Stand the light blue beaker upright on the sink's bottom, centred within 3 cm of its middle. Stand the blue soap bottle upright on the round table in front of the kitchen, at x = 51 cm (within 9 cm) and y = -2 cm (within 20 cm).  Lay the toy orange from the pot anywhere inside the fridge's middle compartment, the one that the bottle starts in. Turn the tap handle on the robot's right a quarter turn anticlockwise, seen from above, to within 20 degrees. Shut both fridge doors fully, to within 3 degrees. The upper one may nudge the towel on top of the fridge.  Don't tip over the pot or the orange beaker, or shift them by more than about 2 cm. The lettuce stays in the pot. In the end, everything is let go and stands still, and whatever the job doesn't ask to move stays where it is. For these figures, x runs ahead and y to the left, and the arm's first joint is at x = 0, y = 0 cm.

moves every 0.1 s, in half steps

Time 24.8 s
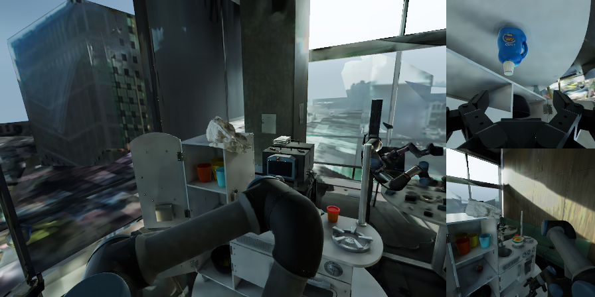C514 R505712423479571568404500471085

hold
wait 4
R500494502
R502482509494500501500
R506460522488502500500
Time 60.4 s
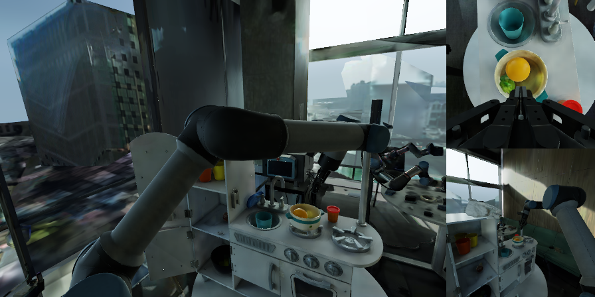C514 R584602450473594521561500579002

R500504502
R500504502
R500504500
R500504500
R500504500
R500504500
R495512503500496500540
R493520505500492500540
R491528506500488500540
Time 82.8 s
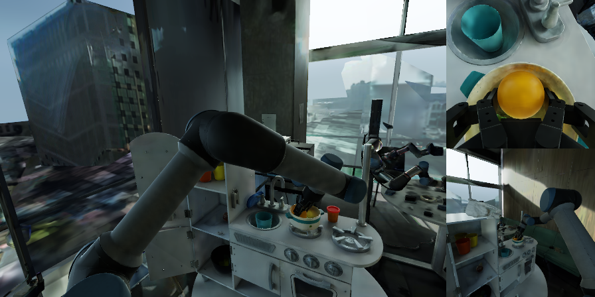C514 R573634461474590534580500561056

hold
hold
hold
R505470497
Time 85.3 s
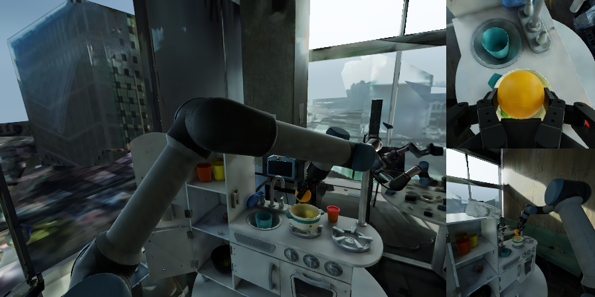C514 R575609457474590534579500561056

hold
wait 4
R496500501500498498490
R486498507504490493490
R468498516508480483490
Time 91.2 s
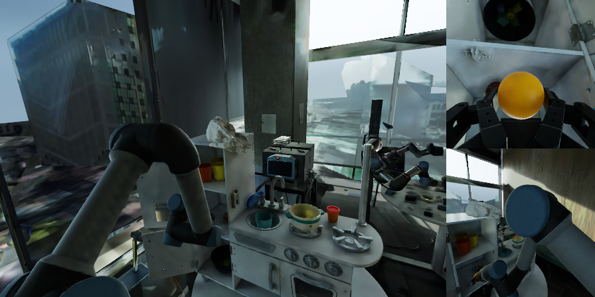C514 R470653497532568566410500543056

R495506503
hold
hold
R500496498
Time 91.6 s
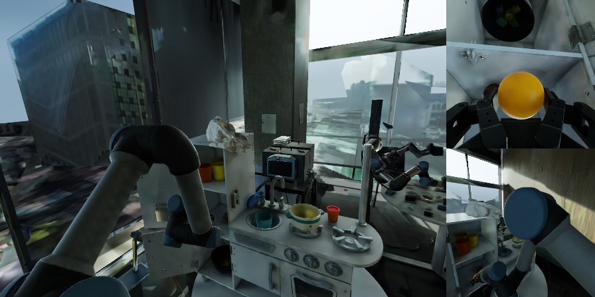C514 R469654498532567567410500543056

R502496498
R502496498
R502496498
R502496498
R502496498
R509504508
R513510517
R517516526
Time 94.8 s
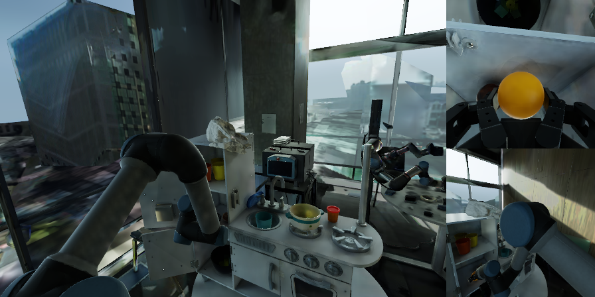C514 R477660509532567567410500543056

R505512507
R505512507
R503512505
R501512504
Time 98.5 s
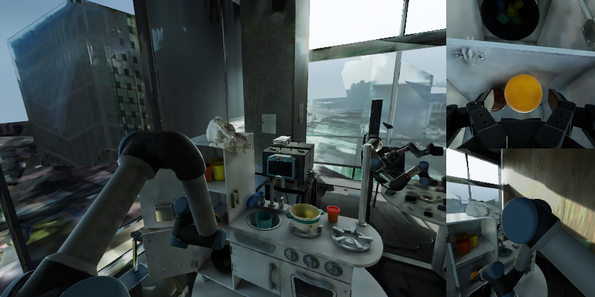C514 R474659502532567567410500543073

R412394311
R425410338
R446434385
R467456430
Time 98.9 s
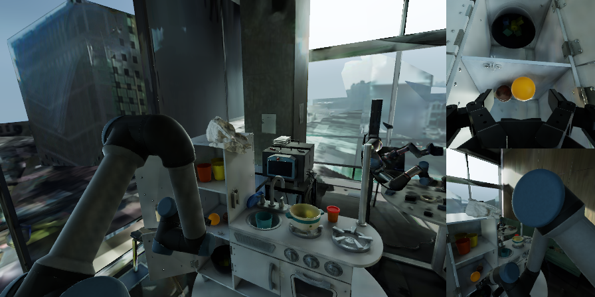C514 R465648481532567567410500543073

R483474464
R491484484
R495488495
R496490499
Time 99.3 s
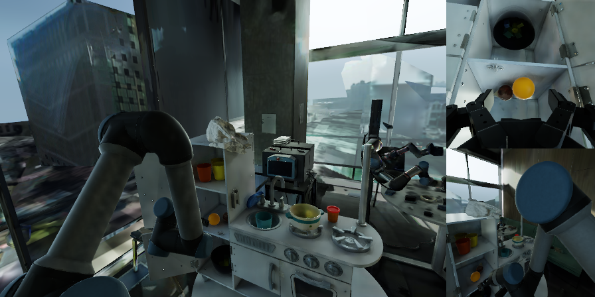C514 R463646477532567567410500543073

R498492502
R500494502
R500496502
hold
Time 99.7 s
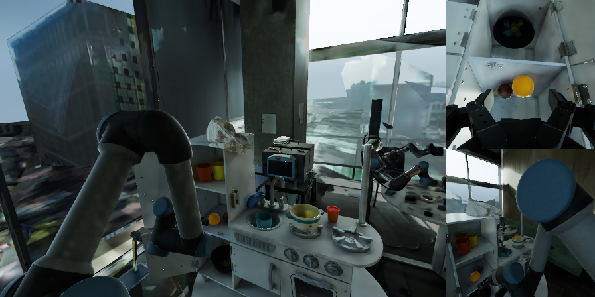C514 R463644477532567567410500543073

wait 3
R495504503
R480510508500504502500
R458516514501510506500
R428526522502516509500
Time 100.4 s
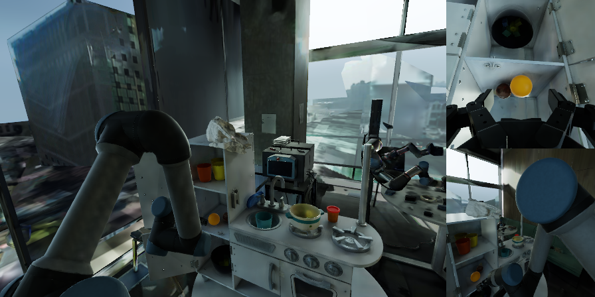C514 R460645478533567567410499545073

R396534528503522513500
R367540530507528514500
R339544530511532517500
R313546525515536517500
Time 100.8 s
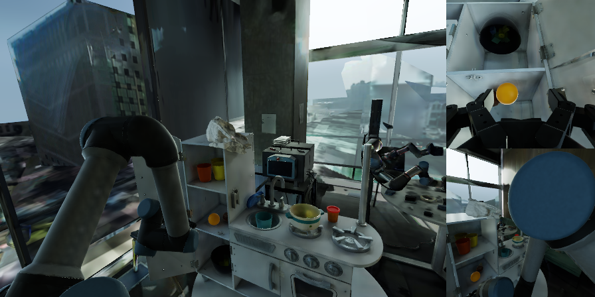C514 R446649481536567565416493554073

R292544517519536516500
R276542507523538517500
R267536493527536516500
R263532480532534515500
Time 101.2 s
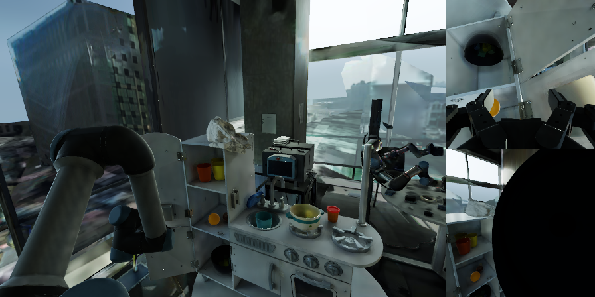C514 R420653483541564565426481565073

R268526469536532515500
R278520459538528514500
R297514453536524513500
R323510449534520513500
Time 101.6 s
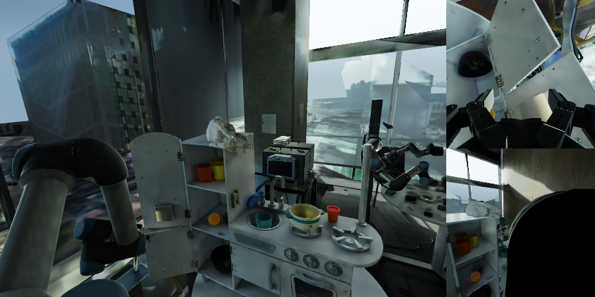C514 R396655480546557568435469569073

R355508452529516510500
R393508462521510508500
R432508474513506505500
R460506484508504502500
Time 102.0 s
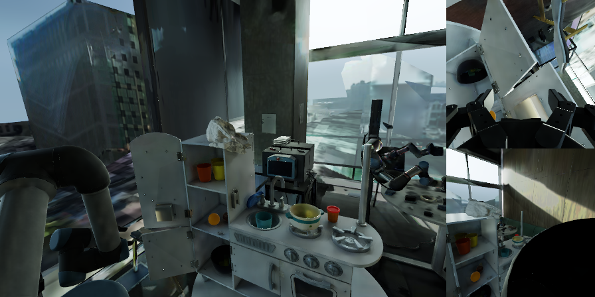C514 R379655474548551572441458569073

R482506490
R491506494
R496508497
R498508498
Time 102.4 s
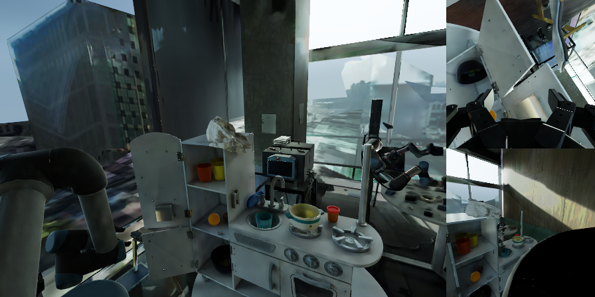C514 R377655474548550572442457569073

R500508500
R500506500
hold
hold
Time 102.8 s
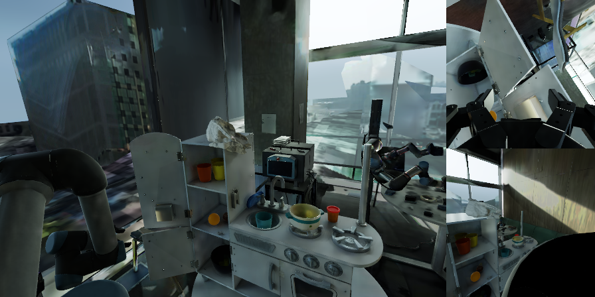C514 R377656474548550572442457569073

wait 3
R501500506502502502500
R497504526507506506500
R493510554516514511500
R488520587527522520500
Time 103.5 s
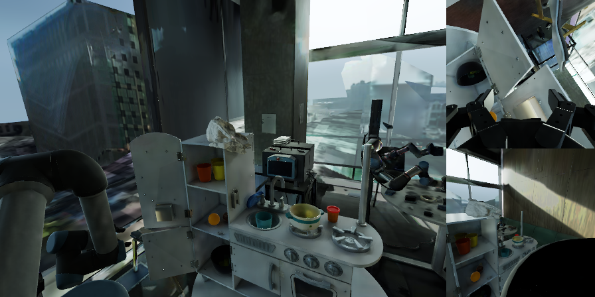C514 R376657476549549572444454569073

R488528618540530526500
R488536640550538535500
R491542655559544541500
R496546660567548544500
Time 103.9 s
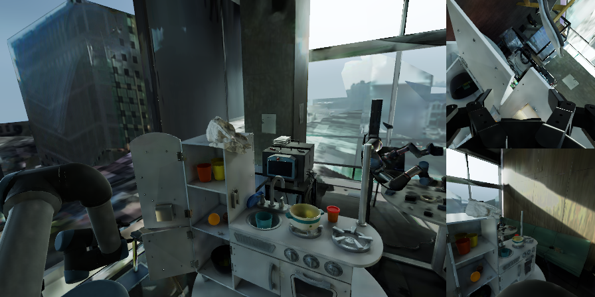C514 R374661492553542573461435565073

R503548658570550547500
R511548647574550548500
R518546632574548548500
R524544613572546545500
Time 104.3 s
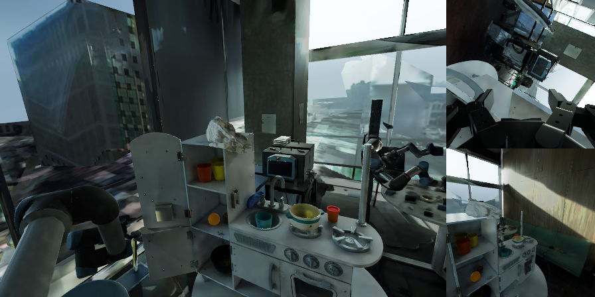C514 R375666510561531573488413547073

R528538592567540542500
R528532571560536537500
R528526551551528531500
R524520533538522524500
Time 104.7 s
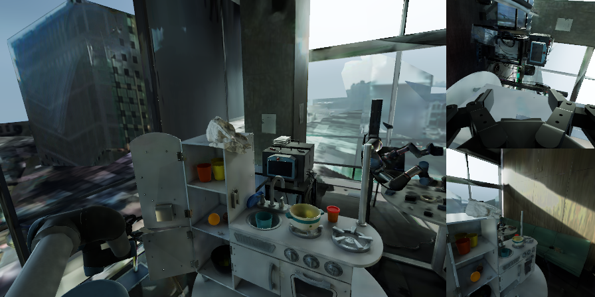C514 R377670520568523570509403524073

R518512520525514515500
R512508511514508509500
R509504506507504504500
R505502503
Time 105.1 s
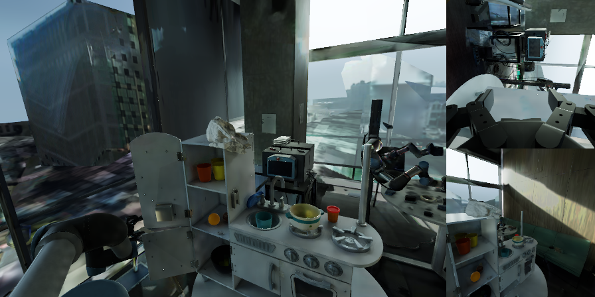C514 R379671522570521569514402515073

R506502501
R504500501
hold
R512500492500500500460
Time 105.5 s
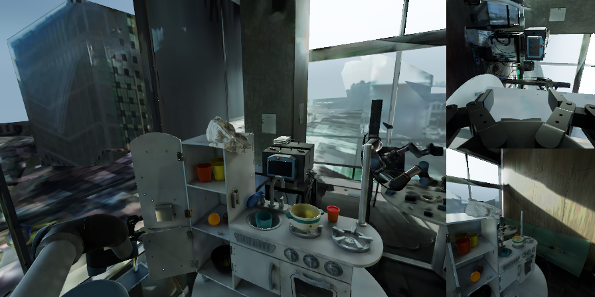C514 R379672522570521568515402514073

R519502486500500500460
R527502479498500500460
R529500477
R524496470500500500460
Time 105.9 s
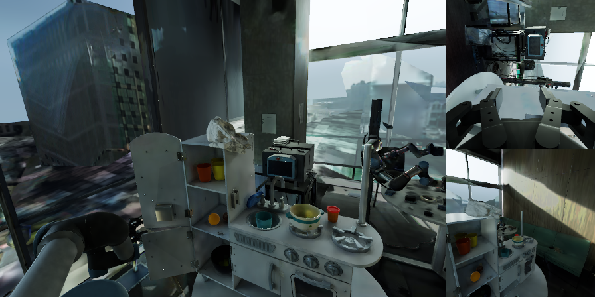C514 R382673520570521568515402515043

R519494465500500500465
R514492460500500500479
R513492458500500500482
R510492463500500500486
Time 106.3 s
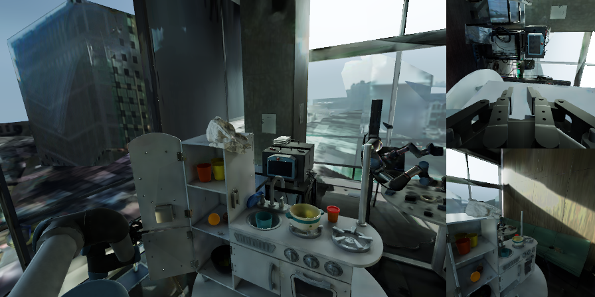C514 R384673515570521568514402515018

R508492461500500500495
R508494459
R509496455
R512496453
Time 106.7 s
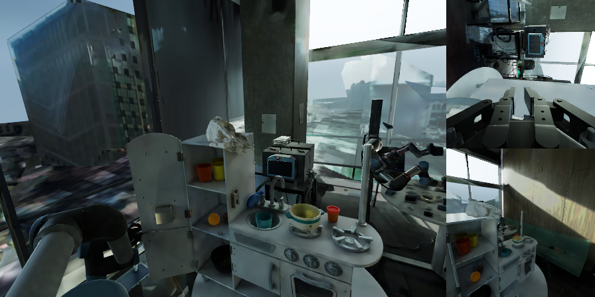C514 R384673510570521568515402515015

R510496459
R512496460
R513494458
R513494456
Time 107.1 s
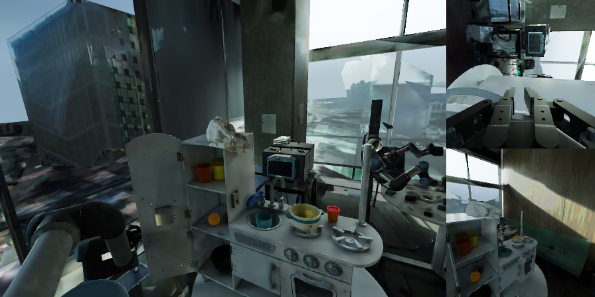C514 R385673505570521569515402515015

R515494454
R514494460
R514494460
R517494458
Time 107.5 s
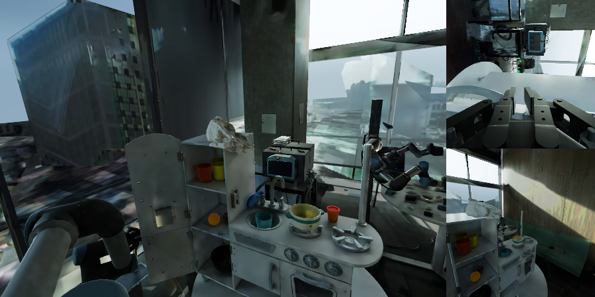C514 R386673500570521568514402515015

R517494457
R519494455
R516494462
R516494462
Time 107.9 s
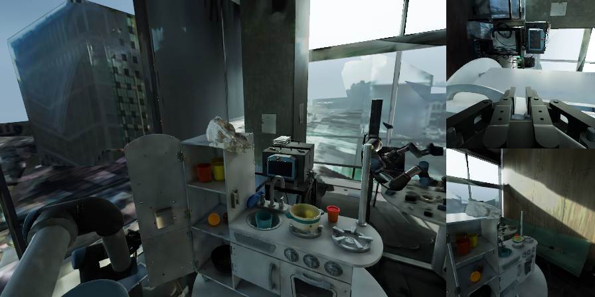C514 R388673495570521568514402515015

R516492462
R517492458
R517492457
R513492464
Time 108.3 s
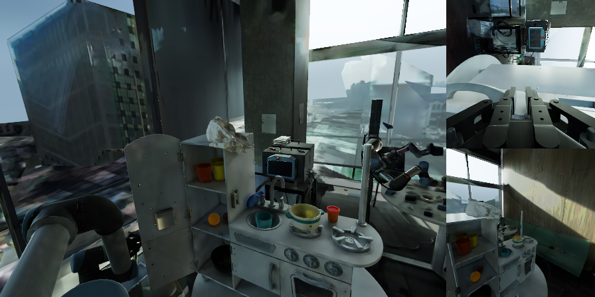C514 R391673490570521568514402515015

R515492464
R515490464
R518490461
R521490459
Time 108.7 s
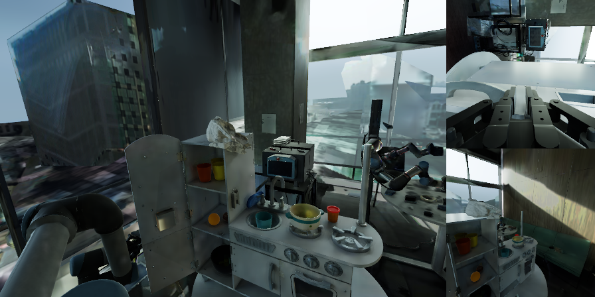C514 R393673486570521568514402515015

R517490467
R519492467
R521492468
R524492464
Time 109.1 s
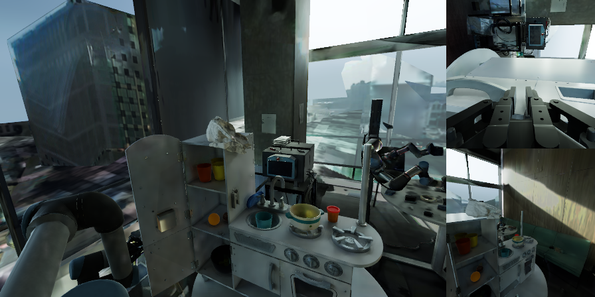C514 R395673481571521568514402515015

R524492462
R521490468
R521490468
R523490468
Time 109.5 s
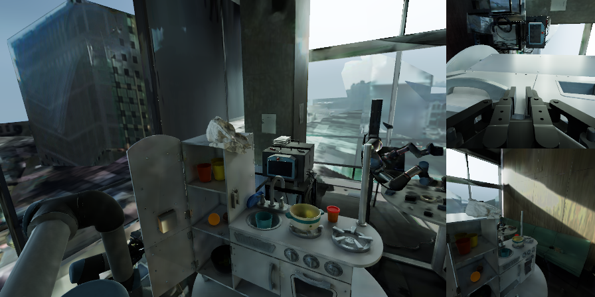C514 R398673478571521568514402515015

R525490468
R527490467
R524490472
R526490473
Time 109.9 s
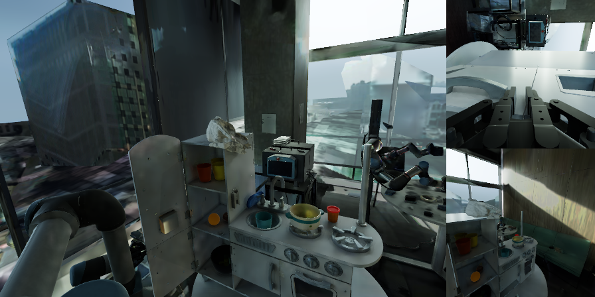C514 R402673473571521568514402515015

R526490471
R529490469
R531488468
R526490473
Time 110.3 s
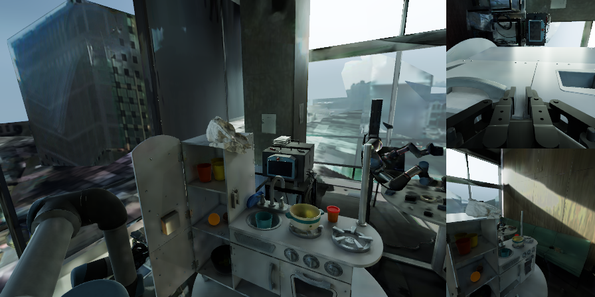C514 R405673470571521568514402515015

R528488475
R530488475
R532488474
R534488472
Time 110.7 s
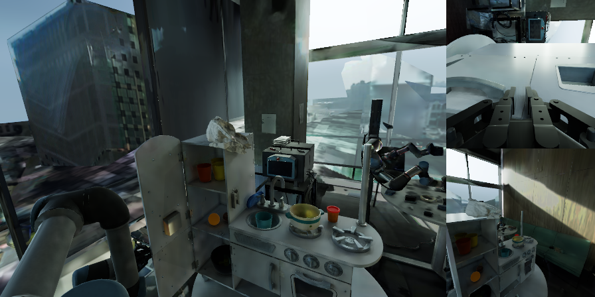C514 R409672466571521568514402515015

R530490475
R531490478
R533490478
R535490477
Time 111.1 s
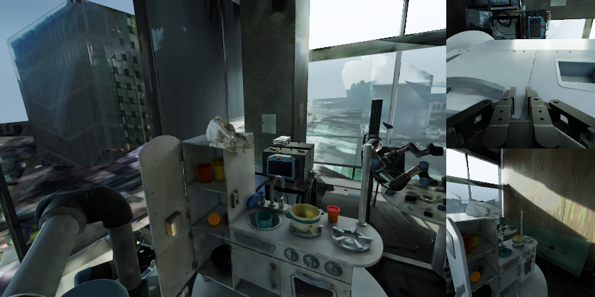C514 R413672463571521568514402515015

R537490477
R531490480
R533492480
R534492482
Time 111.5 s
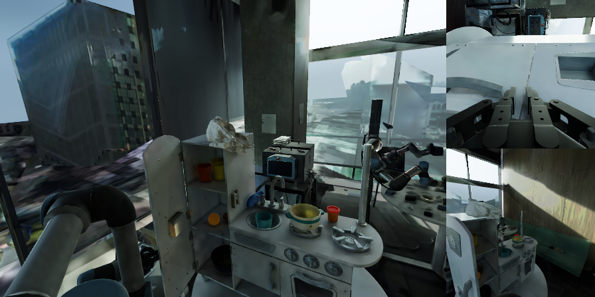C514 R417671461571521568515402515015

R539494481
R541494480
R534496482
R536498483
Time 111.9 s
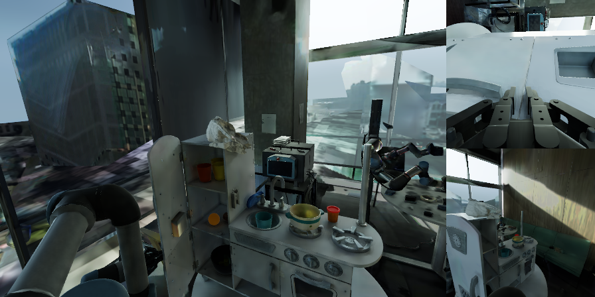C514 R422671459570520568515402514015

R538498483
R540498484
R544498483
R538500485
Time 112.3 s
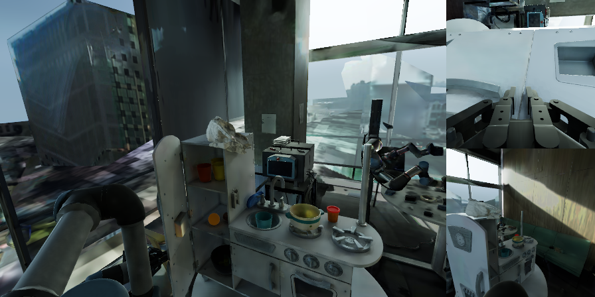C514 R426670457570520568515402514015

R537500487
R539500488
R541500488
R545500489
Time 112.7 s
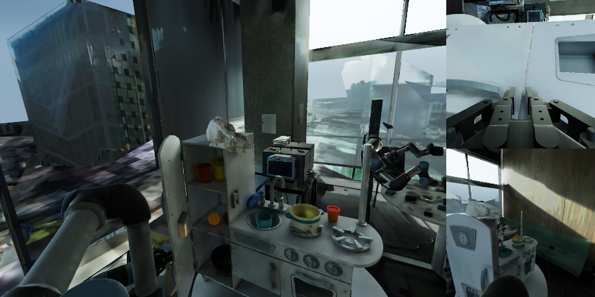C514 R432670456570520568515402514015

R537500489
R538500492
R540500492
R542500494
